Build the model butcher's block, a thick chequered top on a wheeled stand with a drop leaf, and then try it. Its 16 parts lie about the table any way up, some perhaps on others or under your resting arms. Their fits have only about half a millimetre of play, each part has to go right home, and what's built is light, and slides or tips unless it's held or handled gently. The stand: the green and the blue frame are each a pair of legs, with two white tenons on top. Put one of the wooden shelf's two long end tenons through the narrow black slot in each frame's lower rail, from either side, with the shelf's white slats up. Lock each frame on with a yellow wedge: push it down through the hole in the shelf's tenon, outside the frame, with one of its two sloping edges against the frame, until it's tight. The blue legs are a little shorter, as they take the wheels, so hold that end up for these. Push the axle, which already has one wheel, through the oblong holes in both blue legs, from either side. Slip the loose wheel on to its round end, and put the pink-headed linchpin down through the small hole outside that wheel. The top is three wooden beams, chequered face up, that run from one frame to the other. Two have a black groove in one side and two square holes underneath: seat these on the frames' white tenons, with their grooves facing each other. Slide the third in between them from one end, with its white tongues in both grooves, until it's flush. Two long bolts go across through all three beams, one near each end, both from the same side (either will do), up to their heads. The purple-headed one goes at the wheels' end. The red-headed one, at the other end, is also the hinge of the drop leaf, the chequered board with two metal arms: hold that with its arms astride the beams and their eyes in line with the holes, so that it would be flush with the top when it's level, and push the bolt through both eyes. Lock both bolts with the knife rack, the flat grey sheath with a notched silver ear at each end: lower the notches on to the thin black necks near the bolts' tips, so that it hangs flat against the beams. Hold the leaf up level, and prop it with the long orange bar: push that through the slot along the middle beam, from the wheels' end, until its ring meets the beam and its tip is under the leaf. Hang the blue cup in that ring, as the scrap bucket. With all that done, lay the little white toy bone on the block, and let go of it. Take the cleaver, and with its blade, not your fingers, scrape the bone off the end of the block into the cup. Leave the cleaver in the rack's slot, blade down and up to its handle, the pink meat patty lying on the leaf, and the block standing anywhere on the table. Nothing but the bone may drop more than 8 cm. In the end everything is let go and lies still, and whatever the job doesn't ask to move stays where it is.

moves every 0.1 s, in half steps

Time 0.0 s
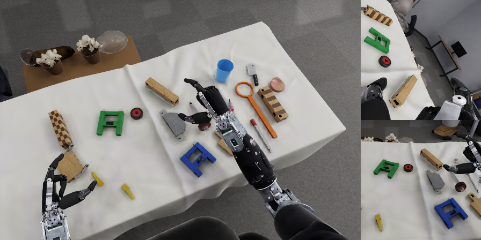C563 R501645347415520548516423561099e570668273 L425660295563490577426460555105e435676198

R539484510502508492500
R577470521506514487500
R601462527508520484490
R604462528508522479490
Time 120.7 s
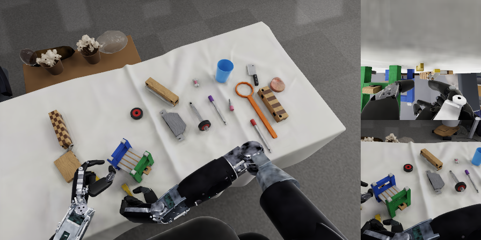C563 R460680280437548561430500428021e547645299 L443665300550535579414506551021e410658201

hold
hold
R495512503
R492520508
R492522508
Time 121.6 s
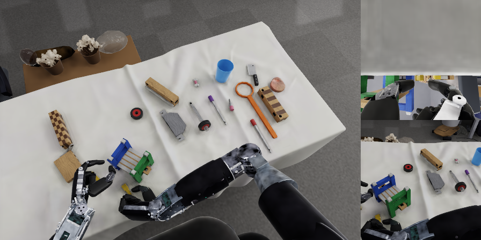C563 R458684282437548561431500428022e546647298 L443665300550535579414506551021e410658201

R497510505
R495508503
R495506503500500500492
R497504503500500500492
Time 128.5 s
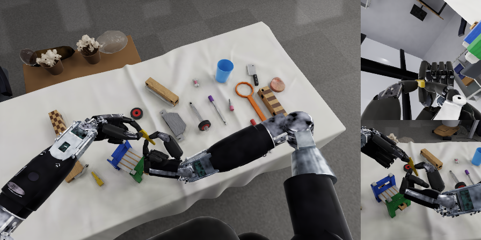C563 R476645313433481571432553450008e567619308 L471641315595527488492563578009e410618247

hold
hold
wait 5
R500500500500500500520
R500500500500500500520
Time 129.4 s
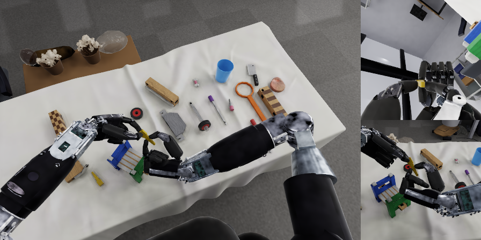C563 R476645313433481571432553450012e567619308 L471641315595528487492563578009e410617247

R500500500500500500510
R500500500500500500505
hold
hold
R505494495
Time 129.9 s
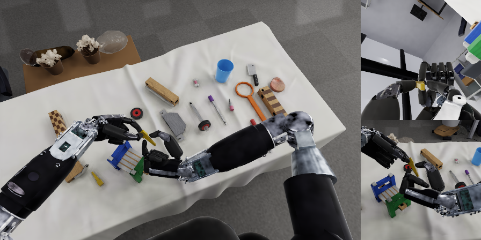C563 R476645313433480571432553450017e567619308 L472641315595527487493563577009e410617247

R511490489
R520478478
R527470470
R530468466
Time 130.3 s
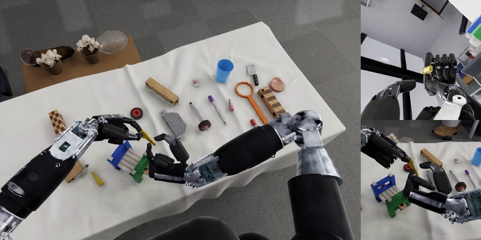C563 R480640308433480571432553450017e571617308 L472641315595528487492563578009e410617247

R530468466
R517482482
R505494495
hold
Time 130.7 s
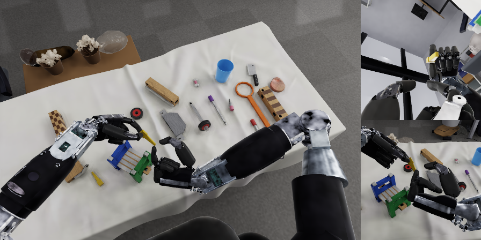C563 R483637305433480571432553450017e574615307 L472641315595528487492563578009e410617247

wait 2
L475508502515512504496
L450516501529526508496
L439518503538536514496
L439518503543542516496
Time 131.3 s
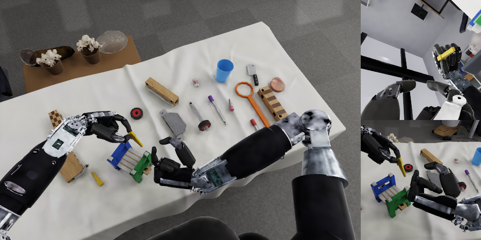C563 R483637305433480571432553450017e574615307 L462644315589539474508542590009e410616247

L442518501548546515496
L442518501550548515496
L441518503545544516496
L443518504542542515496
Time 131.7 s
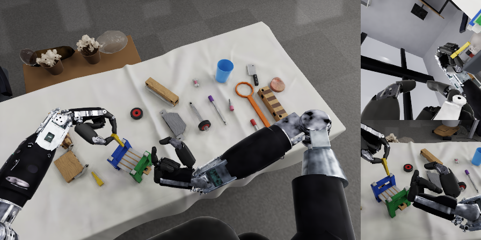C563 R483637305433480571432553450017e574615307 L449648315572559464538510592009e413616250

L452528500532532511496
L463536500523522508496
L480542499509510504496e510502509
L496542499e508500508
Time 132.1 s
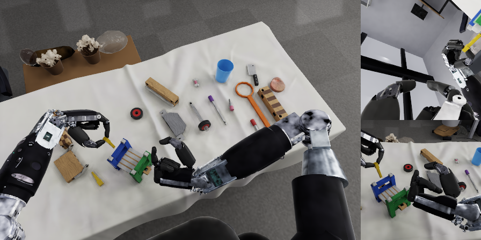C563 R483637305433480571432553450017e574615307 L443655315564567463550500587009e415617252

L499524498
L501508498
hold
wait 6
L500516500
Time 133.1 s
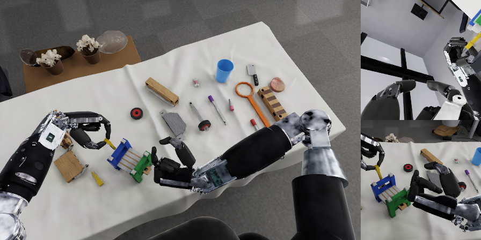C563 R483637305433480571432553450017e574615307 L443657315564568463550500587009e416618252

L501532498498496499496
L502540499496494501496
L501540498
L502524501
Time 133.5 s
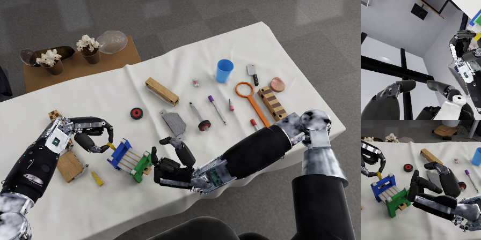C563 R483637305433480571432553450017e574615307 L443664315565567464548501588009e416621253

L500508500
hold
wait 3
L499500502
hold
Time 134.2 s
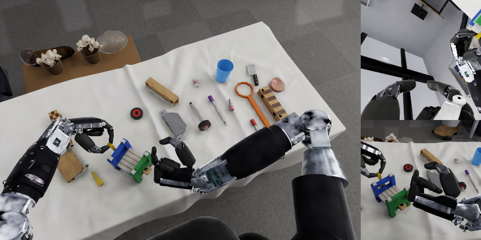C563 R483637305433480571432553450017e574615307 L443665315565567464548502588009e417621253

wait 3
L500502500
L502506499499498502496
L502508499
L503508497501500502496
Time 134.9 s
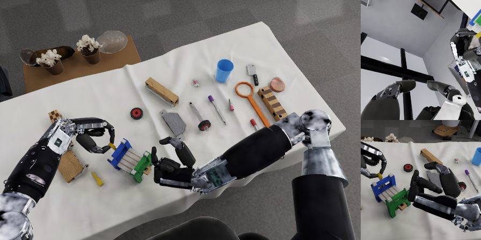C563 R483637305433480571432553450017e574615307 L444665315564568464547502588009e417621253

L501512496
L501514496499500504496
L503512497
L503512495e501494502
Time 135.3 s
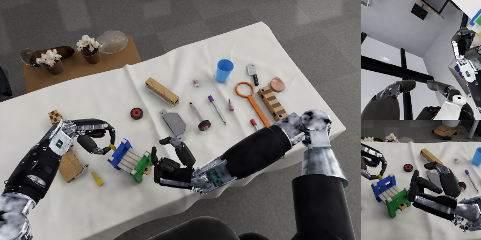C563 R483637305433480571432553450017e574615307 L444667315563569465547502588009e417621253

hold
hold
hold
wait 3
L500504500501500502496
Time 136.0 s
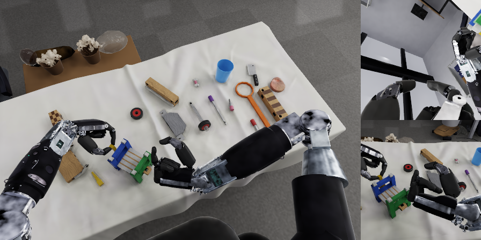C563 R483637305433480571432553450017e574615307 L444668315563569465547502588009e417621253

L502510499
L502510499501498504496
L501510498502498507496
L501510496502500507496
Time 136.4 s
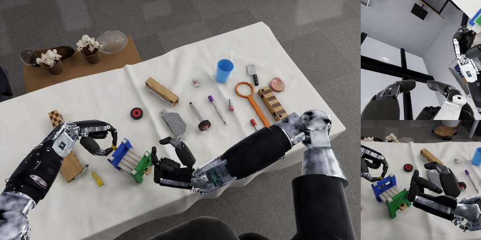C563 R483637305433480571432553450017e574615307 L445669314561572466547502588009e416620253

L501510496502500507496
L501510496502500507496
L501510496502500507496
L501510496502500507496
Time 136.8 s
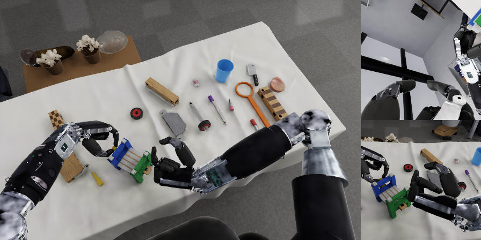C563 R483637305433480571432553450017e574615307 L446671314557575468547501588009e416619252

L501512498502500507496
L501512498502500507496
L501510498
L499512498
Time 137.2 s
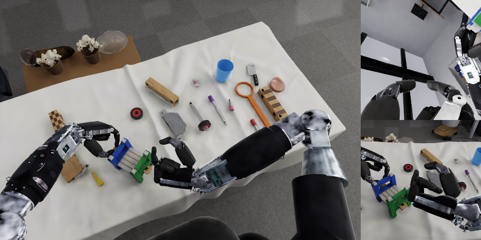C563 R483637305433480571432553450017e574615307 L446672314555578470547501588009e416619252

L499514498
L499516496
L499516496
L499514496
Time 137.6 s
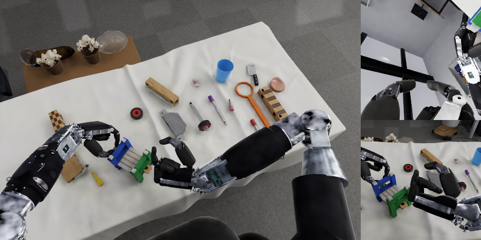C563 R483637305433480571432553450017e574615307 L446672314556578470547500588009e416619252

L499514496
L499514496
L500514494
L500514494
L497514495
L497514495
L500514494
L500514494
L500514494
L498514493
L497512495
L499506498
L500500500500498500496
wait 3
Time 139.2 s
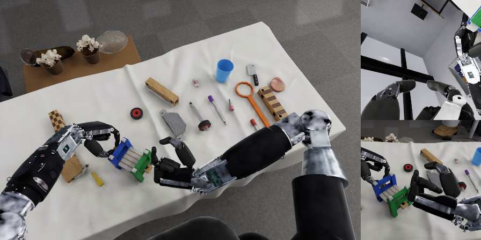C563 R483637305433480571432553450018e574615307 L446672314556578471546500589009e416619252

hold
L498502499500500500516
L498502499500500500516
L498502499500500500510
hold
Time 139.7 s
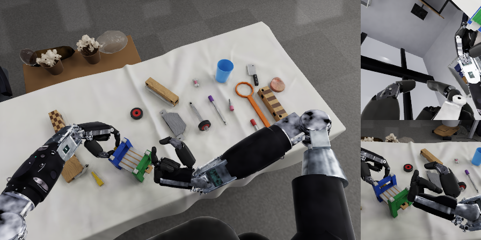C563 R483637305433480571432553450018e574615307 L446672314556578471546500589012e415619252

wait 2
L498492501
L495484503
L488460507
L482444512
L487462509
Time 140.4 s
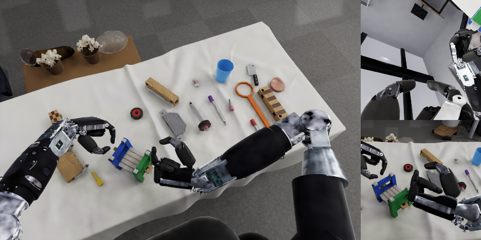C563 R483637305433480571432553450018e574615307 L444665315556578470546501589012e415616251

L497486503
hold
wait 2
L478512467510512515505
L455528434521524528505
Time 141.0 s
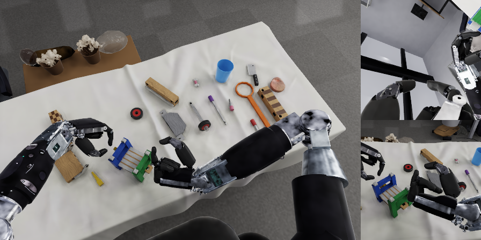C563 R483637305433480571432553450018e574615307 L440667311547584472552499585014e412613248

L442532421526530536507
L443532419530534541506
L459532437526528534506
L472532455518520525505
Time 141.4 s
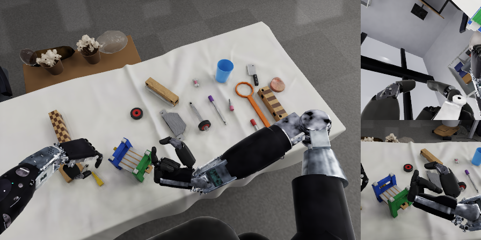C563 R483637305433480571432553450018e574615307 L430674297518597484570499572018e403607237

L490532477509510513500
L499532489
L501522496
L501510498
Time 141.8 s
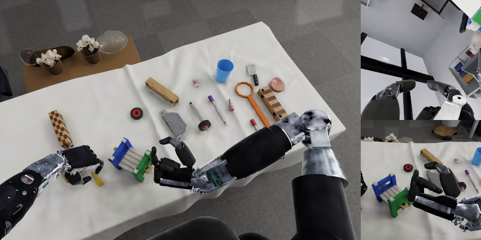C563 R483637305433480571432553450018e574615307 L430679295515598485572500570018e403608236

hold
hold
L500508500
L500514500
L501516498
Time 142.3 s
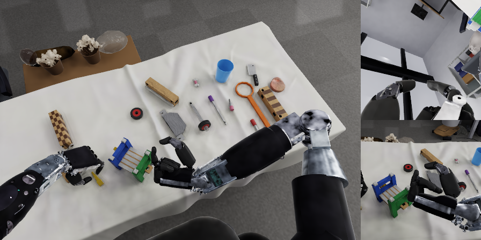C563 R483637305433480571432553450018e574615307 L430680295514598486572500570018e403609237

L502516499
L502514499
L500512500
L500510500
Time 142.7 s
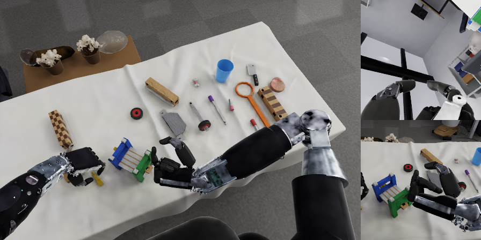C563 R483637305433480571432553450018e574615307 L430683294514598486572500570018e403610237

L501510498
L501512498
L500508500
L500508500
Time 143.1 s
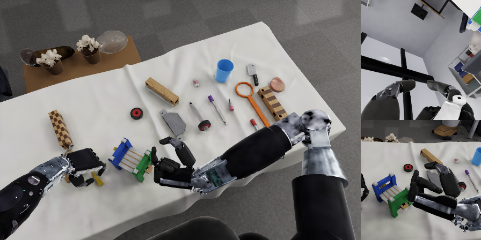C563 R483637305433480571432553450018e574615307 L430684294514598486572500570018e403611238

L500508500
L501510498
L500510500
L500510500
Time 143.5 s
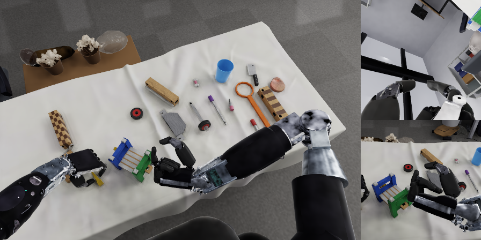C563 R483637305433480571432553450018e574615307 L430686294515598486572500570018e403612238

L501508498499500502496
L501508498
L501506498500502500493
L501506498500502500494
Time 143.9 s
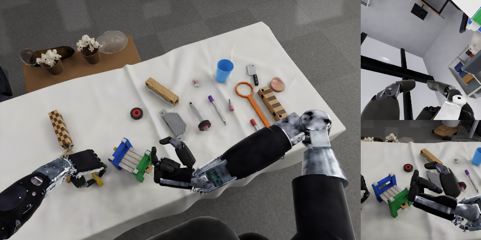C563 R483637305433480571432553450018e574615307 L430687294514598486572500569016e403612238

L501506498500500500487
L501504498500500500489
hold
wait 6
L501488498
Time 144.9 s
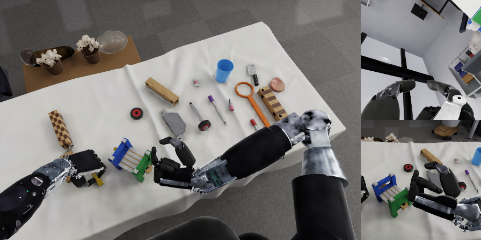C563 R483637305433480571432553450018e574615307 L430687294514598486572500569009e403612238

L501472498
L503450495
L507438489
L503460495
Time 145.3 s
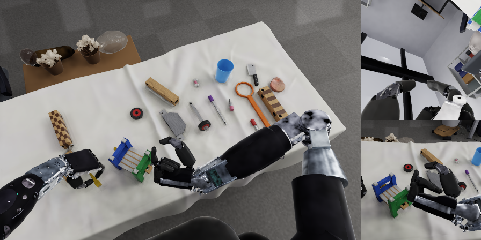C563 R483637305433480571432553450018e574615307 L431679292514598485572501569009e402608235

L499484502
L499494502
L499494502
L501496502
L501496502
L499496502
hold
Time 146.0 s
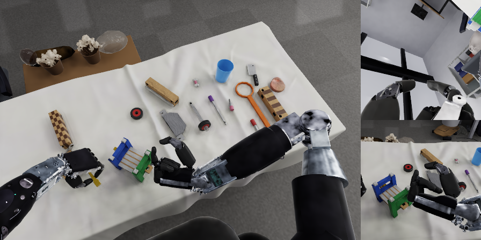C563 R483637305433480571432553450018e574616307 L431678292514598486572500569009e401607234

hold
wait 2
R496504501492492514500 L505468503507488489497
R493506502482486528500 L511438507512478478497
R494512507476484537500 L513426507518470472497
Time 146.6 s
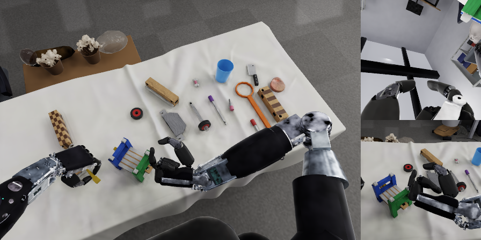C563 R482637305430476568429537440018e575618306 L433669293526596494563488577009e399605229

R495510505472480544500 L513426507523466467497
R495512505469478548500 L514428508526462464497
R494512507466478549500 L518432511525458459497
R492514506467478547500 L531442516526458455497
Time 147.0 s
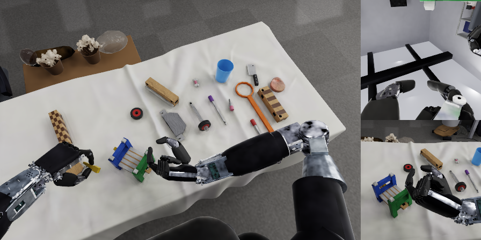C563 R481638306430466562435494424018e577625304 L437653296550583524530458586009e396603219

R493514504469478546500 L540450521528456456497
R492512506473482540500e490540491 L552468524526456455497
R492512508476484535500 L558482530526456455497e497550512
R487514511487492519500 L566498532526458457497e502568532
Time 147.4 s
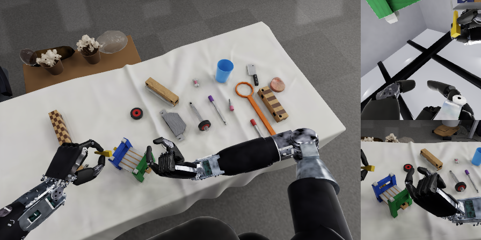C563 R479640307432457560452464420018e576633302 L447645303559554560483436575009e396610219

R481518516497498505500e489540487 L568508532524460457497
R487508509e498540483 L572512532521466460497
R498506506 L572514534520468462497
L570522533517472467497e553652533
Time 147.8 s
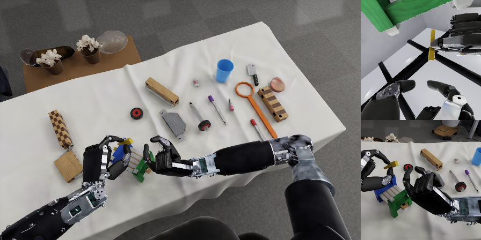C563 R477642308433456560453463420018e575638300 L461646311551525582447434553009e401628229

L566530532513476473497e577678512
Re506522487 L535528517503484480497
Re506522487 L510516503498496491497
hold
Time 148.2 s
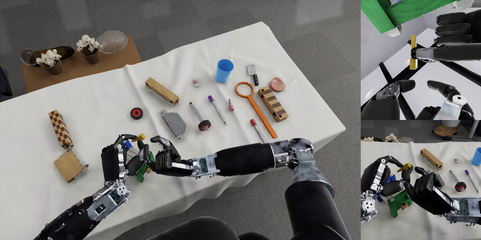C563 R477642309433457560453462420018e575640299 L467649314546517587436438546009e409647230

hold
hold
hold
hold
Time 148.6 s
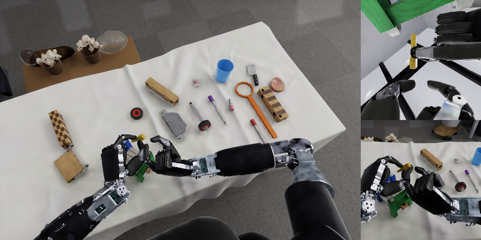C563 R477642309433456560453462420018e575640299 L467649314546517587436438546009e409648230

hold
hold
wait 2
R490508508501502498500
R484514514
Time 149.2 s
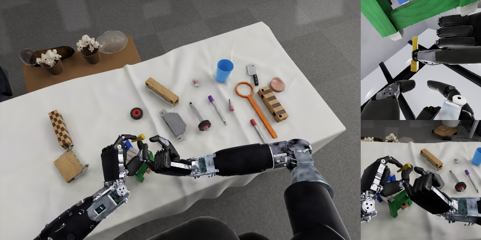C563 R476643310433457560452463420018e574642299 L467649314546517587436438546009e409648230

R486510513
R489506511e493526488
R489506511e494530484
R491510510
